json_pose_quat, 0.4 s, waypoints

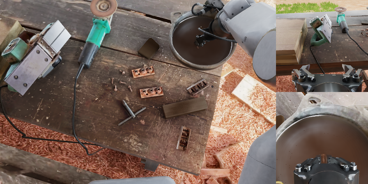R 666 -294 24, 30 17 -94, 50 -87 0, 12. L 300 442 145, 75 -31 -59, -40 -92 -1, 88. Camera 112 -33 861, 40 -2 -92, -6 -100 0
{"right": {"position": [0.666, -0.294, 0.024], "rotation": [0.045, -0.951, -0.254, -0.171], "gripper": 0.012}, "left": {"position": [0.300, 0.442, 0.145], "rotation": [0.086, 0.871, -0.183, 0.447], "gripper": 0.088}}

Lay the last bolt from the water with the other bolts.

{"right": {"position": [0.656, -0.234, 0.116], "rotation": [0.071, -0.928, -0.267, -0.249], "gripper": 0.000}}
